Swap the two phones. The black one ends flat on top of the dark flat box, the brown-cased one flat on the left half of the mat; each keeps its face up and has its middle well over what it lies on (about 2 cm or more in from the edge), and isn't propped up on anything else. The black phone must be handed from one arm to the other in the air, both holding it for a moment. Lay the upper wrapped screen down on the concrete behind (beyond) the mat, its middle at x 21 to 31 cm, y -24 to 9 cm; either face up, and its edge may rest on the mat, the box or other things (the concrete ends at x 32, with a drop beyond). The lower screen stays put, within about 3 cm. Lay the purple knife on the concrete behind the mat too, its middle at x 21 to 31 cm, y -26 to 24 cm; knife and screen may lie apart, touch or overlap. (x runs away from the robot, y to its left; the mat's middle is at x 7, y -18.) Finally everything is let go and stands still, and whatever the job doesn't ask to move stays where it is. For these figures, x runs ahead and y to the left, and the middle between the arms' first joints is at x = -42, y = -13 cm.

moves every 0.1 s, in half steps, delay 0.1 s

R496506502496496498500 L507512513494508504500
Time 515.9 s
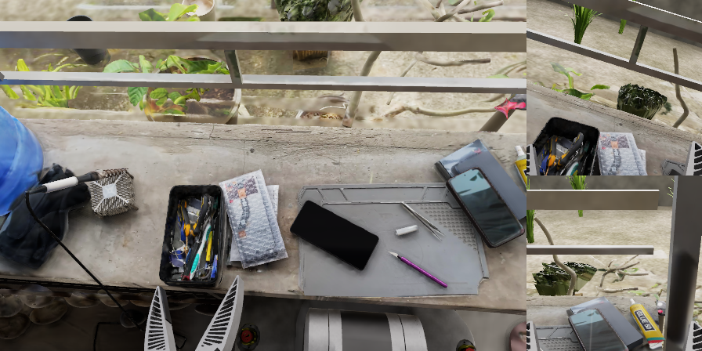C568 R598659261507536593600502492119e565620098 L465663269505534594596473504119e470620105

R492514503494490496500 L512522525489516509500
R485518507492486497493 L521524542485524509500e410604577
R483522509490484497493 L528524552483528511500e395616611
R481520510490482495492 L528524554483530515500
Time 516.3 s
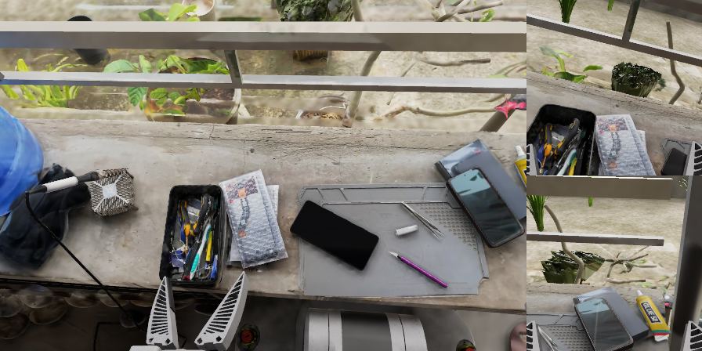C568 R597663261502541591600500498113e569624100 L467670273513545589598478496119e461632114

R481518510490482495500 L526522554485528515500
R481520510490482495493 L520520545487522511500
R483520511490482495500 L513514537491518509500
R483520511490482495493 L515518539487520509500e368482603
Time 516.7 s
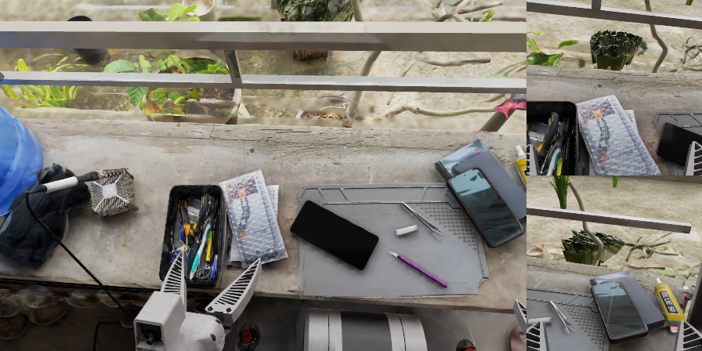C568 R594667262494548588600497509105e577632104 L471675280523555580597485483119e447648137

R483522509490482495500 L513530543481522514500e325442624
R483522509489482493493e570538545 L510544551471520516500e326432677
R483522509487482493500e574534548 L507550560461518517500e339414718
R483522509487482493493 L507548566453510516500e361394744
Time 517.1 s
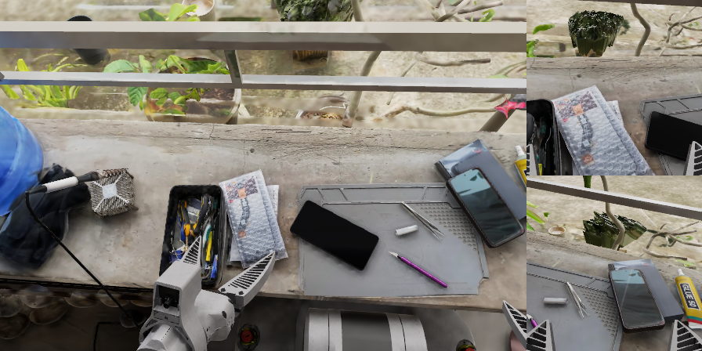C568 R590673263484556581597494523093e589641113 L478680286531563571595486472119e426644156

R485520511490484495500 L497548568447500516500e372350755
R485520511490484495494 L481544566447490518495e385302742
R485522509490482495500 L459544563450478522495e411274722
R487522509489482493493 L429530562466468525500e445288667
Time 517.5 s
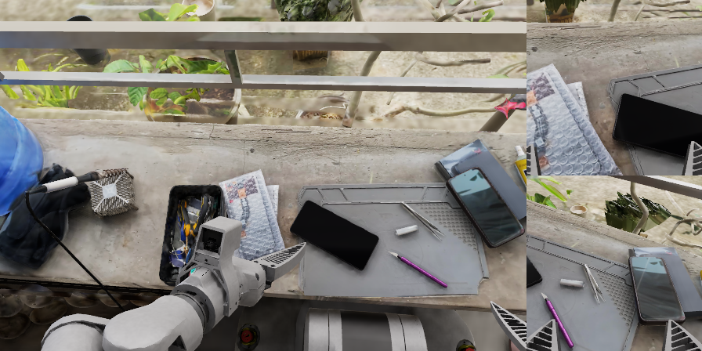C568 R586677264478562575594494533086e600646122 L490687290536575555592480467117e411631184

R489522509489482493495e571504561 L421506563484464523500e473324613
R485522509488482495493e571500563 L442482557499472516500e491372569
R491522511487484493500 L472464550509480509500
R491520513489484493493 L493468535510486505500
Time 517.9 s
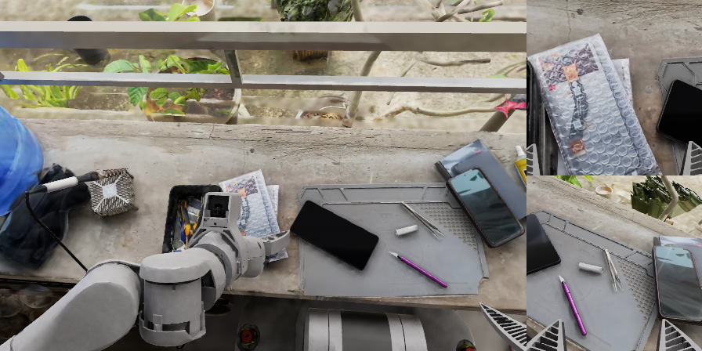C568 R583683265471570565588494546075e614647135 L482696294517589543598488488114e405599210

R485520509489482493500 L496470530508488505500
R487522509489482493493 L498472528508490503500
R487522509489482493500 L497458540512492503500
R487522509490482495493e555474564 L499466534510492503500
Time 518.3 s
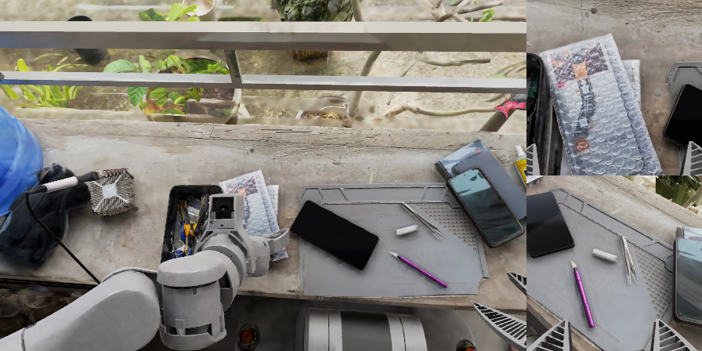C568 R579688267467576555582494557065e624646147 L482696295511589545599491494114e406588217

R489520511490482495500e555470566 L500472528508492503500e515446537
R493520515489484493493 L505460540510492503500
R489518513489484493500 L510454545512492503500
R497506510496490494500 L509462537510496501500
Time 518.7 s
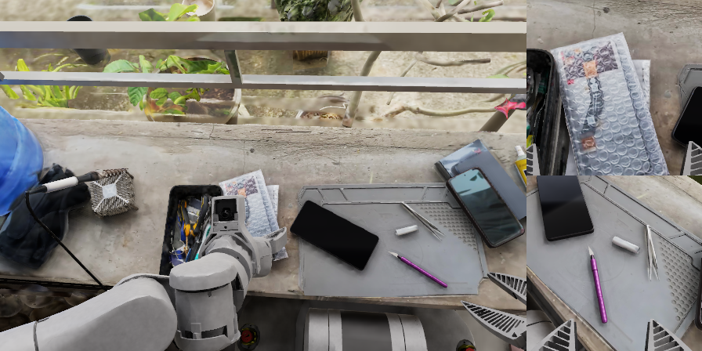C568 R576693267463581546575497566057e632642157 L481697294506589545600494499114e408581223

R499504512496492494500e531472538 L509466533510494501500
R492512505494490496500e531468542 L505490512504492502500
R501508516496490494500 L509482517506494502500
R499504510498494498500 L507484515504496502500
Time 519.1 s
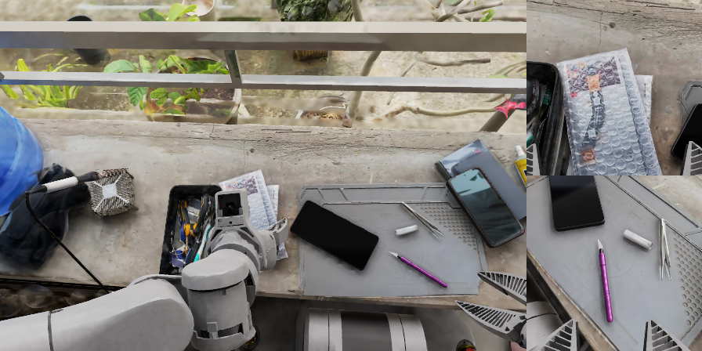C568 R574696268463585537569499572054e637637166 L481694298501587548600496504114e413573230

R499498510498494498491 L505490510502496502500e528466526
R494504504496494498491e520474524 L503494508502494504500e535464531
R495504508498494498500e522470528 L505486518506492504500
R501504514500494496500 L503490514504492504500
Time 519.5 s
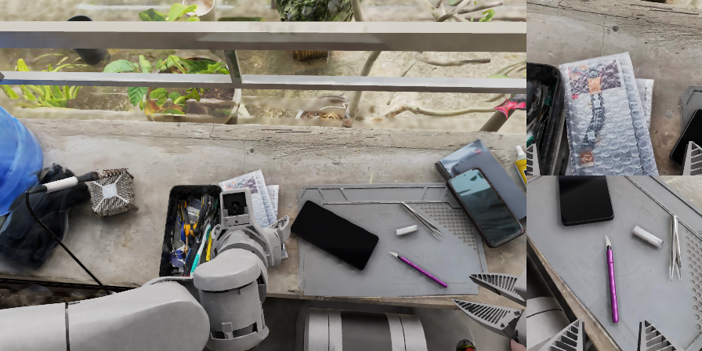C568 R573698267462586533566501575044e640634170 L481694298499587549600497507114e418568234

R499504508498492496500 L502496506502492504500
R499498508 L500496506
R503494512 L501494508
R500498506
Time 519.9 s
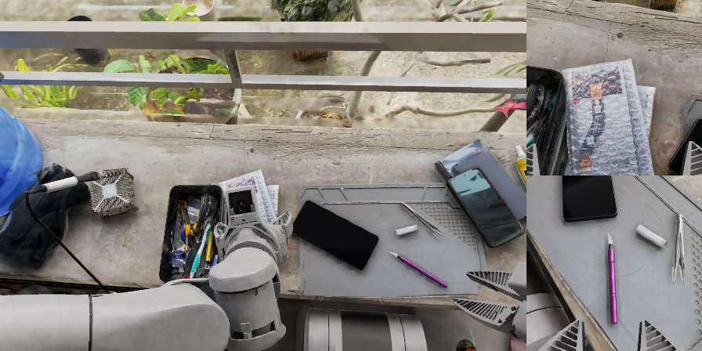C568 R573699269462587530563501577044e642631175 L482693299495586550599499512114e424564239

hold
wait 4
R489506509 L498510500500496500494
R477512518500498502500 L498520498500492500494
R467514533500498502500 L500532494500490500493
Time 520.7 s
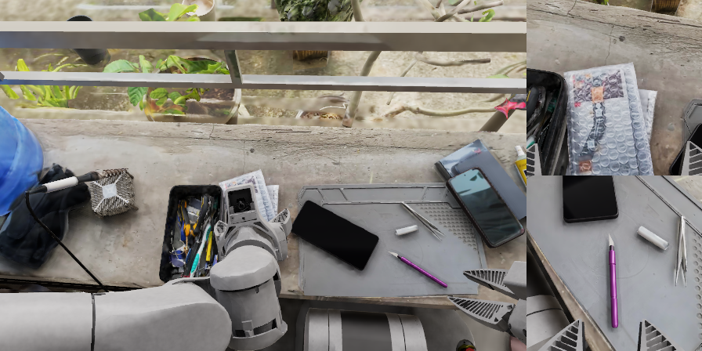C568 R571700269462588530563501578044e641631176 L482693300493586551599499514110e426564241

R459516541502496500500 L500538494500488500500e543504533
R459514543e484506553 L500542494498490500494e547504532
R463516543502496500500e488502549 L506534502500492500500
R475514536 L506530500
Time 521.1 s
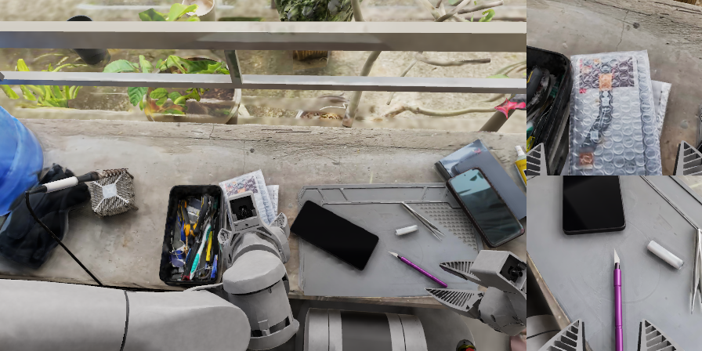C568 R563706274461588528560502580044e637635184 L481700299489586550598499522102e432565246

R480514530 L504532496500496500500
R487518513 L504526498e538496519
R494516506e506494500 L506522500e542486519
R500512502e512488499 L509508507
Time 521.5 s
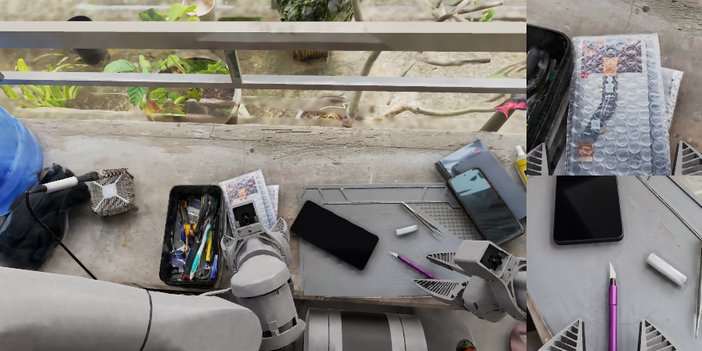C568 R560710278461588528560501580044e635636188 L480707298487586549597500525101e438567249

R504508504 L507504507
R502506502 L502508500e527484508
R500506500 L502510498e535480509
R500504500 L509496507
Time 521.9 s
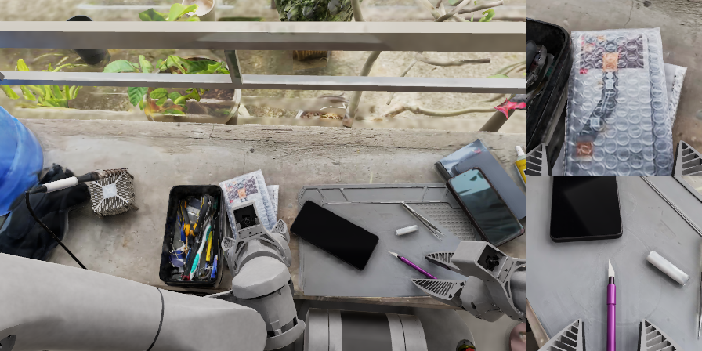C568 R560712279461587528560501580044e636635188 L480709298487586549597500525101e442566251

R500504500 L506496506
R500504500500500500460e510488501 L504500502500500498479e516488503
R502504500500500500460e510488501 L504502500500500498479e516488503
R500500500500500500474 L500500500500500500490
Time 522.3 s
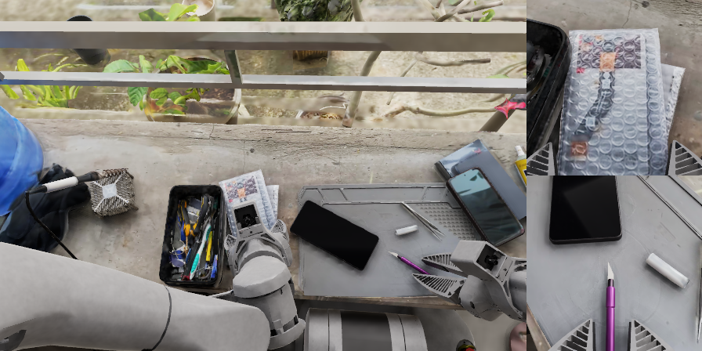C568 R560712279460587529559501580027e637634188 L481709298488586549597500525090e446564252

R500500500500500500495 L500500500500500500490
R500498500500500500495 L502500500500500500490
R500500498500500500495
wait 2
R502500494 L506500500
R503500490496502498495 L508502499500502498490
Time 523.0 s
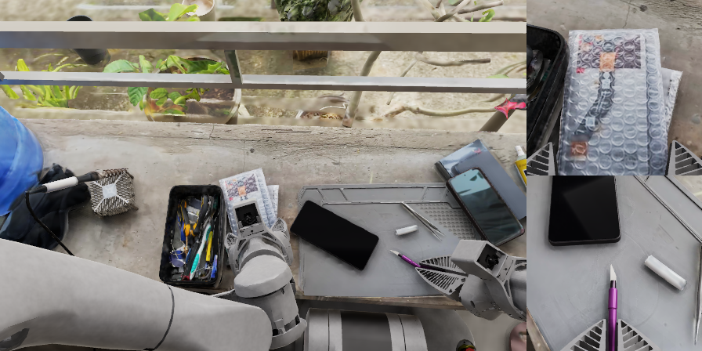C568 R560711280460587529559500581005e637633188 L481708299487586549597500525090e447563252

R503500490 L506502500
R502500494 Le510490501
R500490496 L502488500500504500490e510474497
R500482498 L506470504500508500490
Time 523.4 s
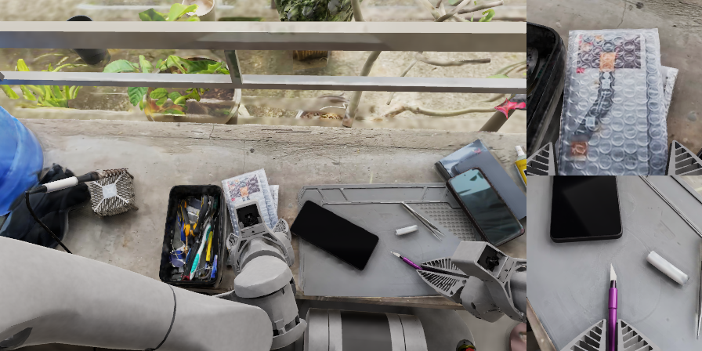C568 R560711278461588528560501580005e637633189 L482708299489586550597499524090e448562252

R501458512500506500495e505486518 L512452505500514500490
R502440522500512502495e500488528 L513440507498518500490
R506454522502508500495 L511458507500514498490
R500486506 L504482506
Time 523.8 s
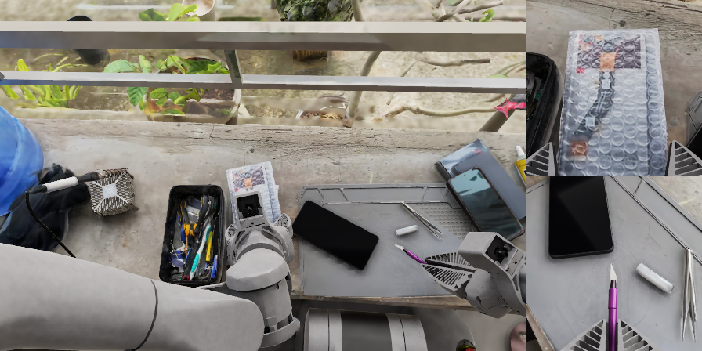C568 R560704280462588529563502578005e638632192 L483701300492586550599499517090e447554249

hold
L502502496
L502502494
L502502494
L502502496
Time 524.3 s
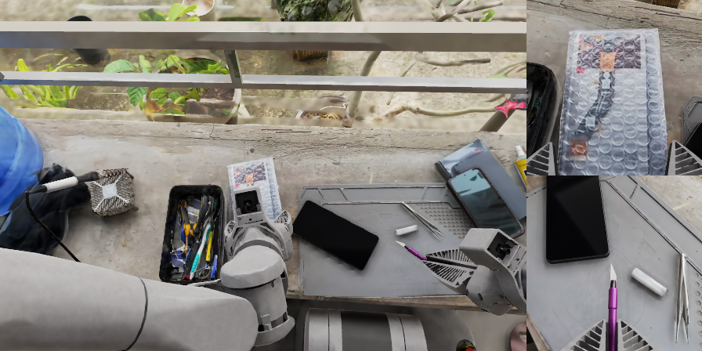C568 R560702281462587530564501577005e637632193 L484698301494586551599498514090e445552248

hold
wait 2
R499500514500502500495 L509500509500510500490
R498500530 L516502521500520500490
R500498550502506500495 L519500537500528502490
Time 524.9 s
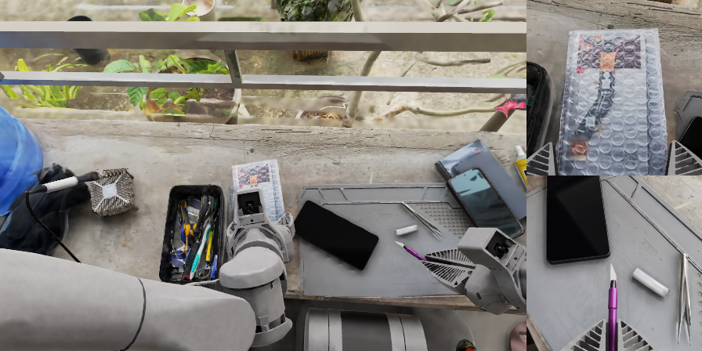C568 R560703282462588530564502577005e636632194 L486699301497586550600498509090e446551248

R501494564502508500495 L522500544500534502490
R497496568502508500495e486486549 L524500546502538502490
R498494570502508500495e488480551 L522502546502538502490e488504497
R501482582504508500495 L522502546500538500490e484510497
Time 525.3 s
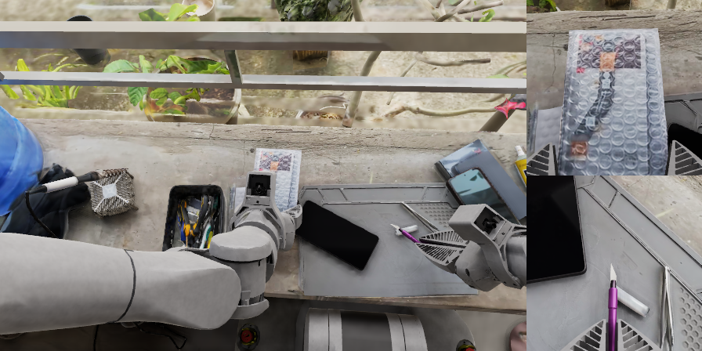C568 R559705290464588530567502574005e633632200 L490700308508586550599498488090e447549248

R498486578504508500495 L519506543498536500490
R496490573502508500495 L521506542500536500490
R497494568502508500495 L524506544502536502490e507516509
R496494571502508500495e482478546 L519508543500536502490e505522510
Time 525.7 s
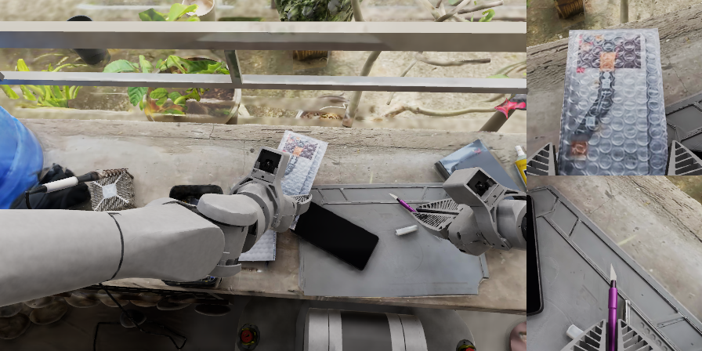C568 R559703304466588533571501570005e628631210 L497699316522586546592498461090e447550248

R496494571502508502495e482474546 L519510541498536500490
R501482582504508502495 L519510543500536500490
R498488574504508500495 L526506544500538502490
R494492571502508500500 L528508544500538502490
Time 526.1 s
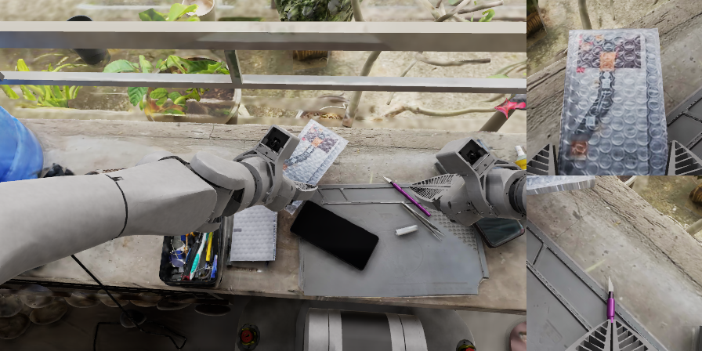C568 R559703318468588535575501566000e623627219 L502701325534586538576498434090e450554251

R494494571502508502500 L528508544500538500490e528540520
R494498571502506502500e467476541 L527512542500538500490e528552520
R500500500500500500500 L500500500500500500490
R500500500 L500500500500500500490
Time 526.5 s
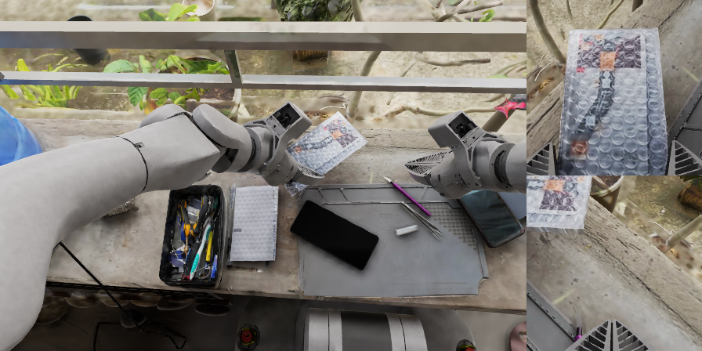C568 R558704328469588536578501563000e617625225 L507702332542586529558499419090e456560254

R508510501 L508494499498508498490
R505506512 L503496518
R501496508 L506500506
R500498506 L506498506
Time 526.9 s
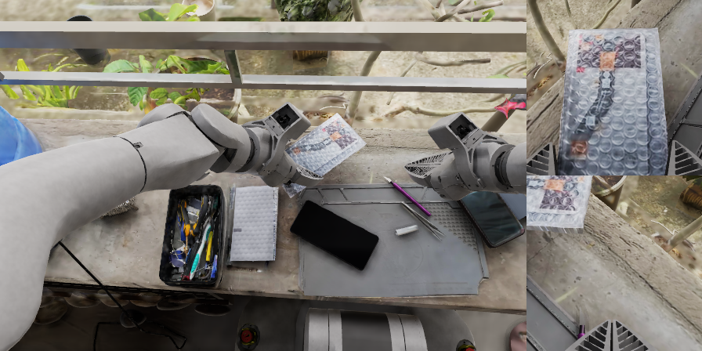C568 R558705327469588536577502563000e617624225 L507701331542586527557498418090e456560254

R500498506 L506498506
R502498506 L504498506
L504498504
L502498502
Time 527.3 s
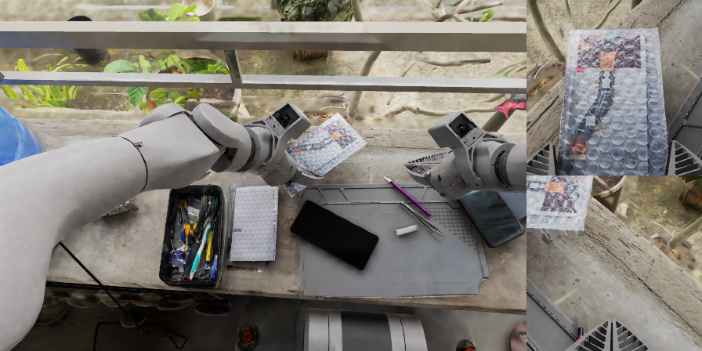C568 R558704328469588536577502563000e617624225 L507701332542586528557499418090e456560254

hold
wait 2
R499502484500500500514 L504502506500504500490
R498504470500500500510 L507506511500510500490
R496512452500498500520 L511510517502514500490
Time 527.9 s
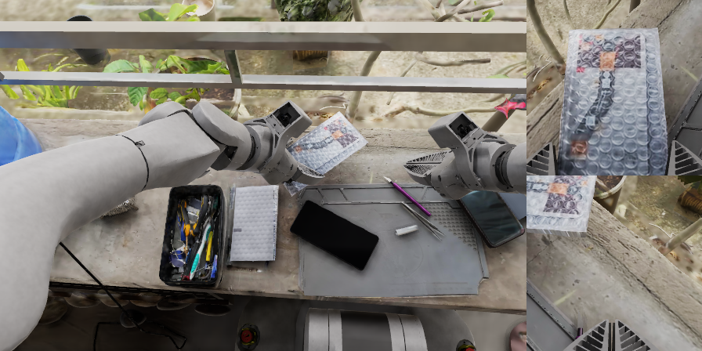C568 R558704327469588537577501563005e618625224 L508701333543586527555498416090e457561254

R498518446500496500512 L512512519502516500490
R498524454498498500512e528504474 L514514519500520500490
R501526468498500500507e521498482 L514518521500520502490
R503518490 L514520519500518502490
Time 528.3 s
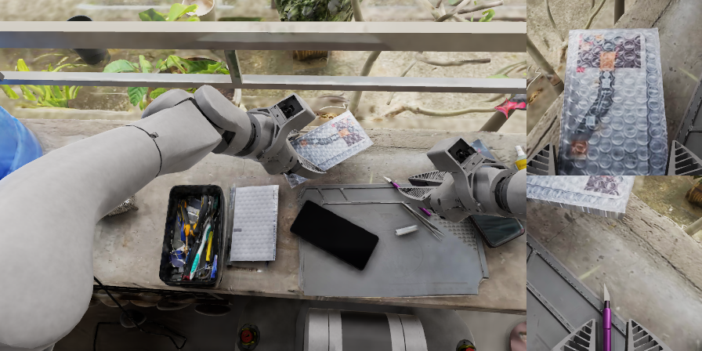C568 R557708319468588536576501565024e622627219 L510703337546586522544499410090e462567256

R500516498 L511522515500514500490
R498518496 L507522509500510500490
R498514496 L504522506500508500490
R498510496 L504524502
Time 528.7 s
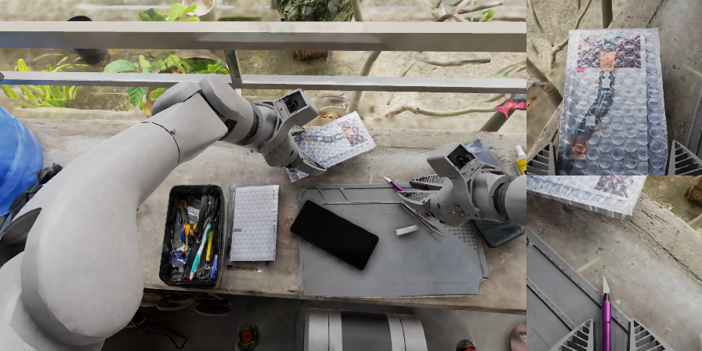C568 R558710318469588537576500565026e623627218 L511706339548586518536499407090e467575258

R498510496 L502526500
R498508496e506492502 L502520496
R498506496e506490504 L502512498
R498500500500500500474 L502504500500500500519
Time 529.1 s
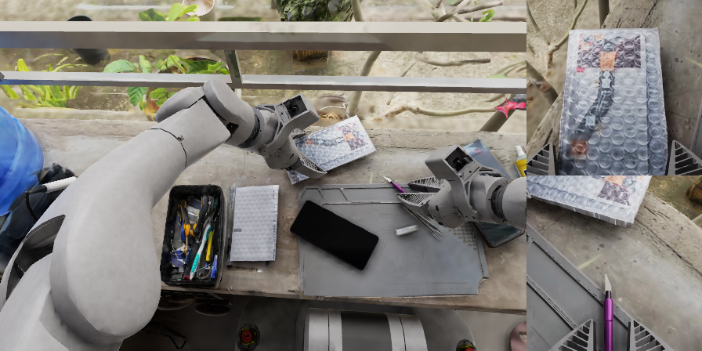C568 R558712318469588537576500565026e624627218 L512710340548586517535499406090e469580258

R498502498500500500474 L500502500500500500519
R500502500500500500491 L500500500500500500514
R500500500500500500494
R500500498500500500494
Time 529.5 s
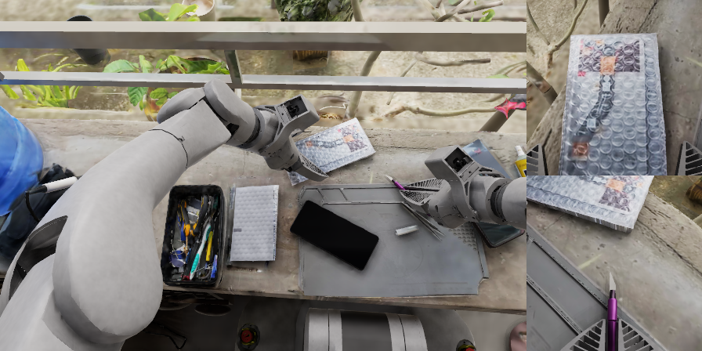C568 R558712318469588537576500565006e624626218 L512711340548586517535499406106e469580258

R500500498500500500494
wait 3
R498488500 L500484500
R500474500 L500468500
R503450514500506500494 L498448496
R506436524500512500494 L493438493
